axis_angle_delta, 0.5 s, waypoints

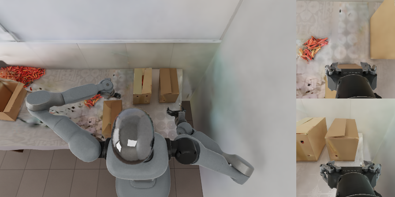R 391 -259 140, 82 5 -57, 6 -100 0, 102. L 453 226 161, 24 2 -97, 5 -100 0, 82. Camera -127 -45 1298, 45 0 -89, 0 -100 0

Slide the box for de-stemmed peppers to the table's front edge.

right position: 0.0 0.0 0.0; gripper: 10.2
left position: 1.2 0.2 8.6; rotation: 0.03 -1.00 0.05 6.2; gripper: 10.2
